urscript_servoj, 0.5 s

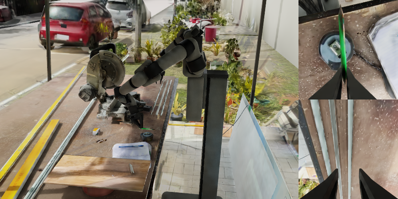R joints -70 78 -98 -64 -4 -19 -42, 271 -585 129, 0 -14 -99, 100 -1 1, 29. L joints -65 37 -87 -79 -31 -67 -61, 290 168 85, -41 12 -90, 24 97 2, 6. Camera 12 1789 853, 13 -93 -34, -99 -14 0
servoj([-1.2209, 1.3684, -1.7102, -1.1208, -0.0645, -0.3384, -0.7336]) # right
rq_move(172) # right
servoj([-1.1394, 0.6505, -1.5113, -1.3787, -0.5485, -1.1732, -1.0659]) # left
rq_move(237) # left

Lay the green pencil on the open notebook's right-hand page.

rq_move(170) # right
servoj([-1.1132, 0.7085, -1.4630, -1.3449, -0.5950, -1.2068, -1.0061]) # left
rq_move(255) # left
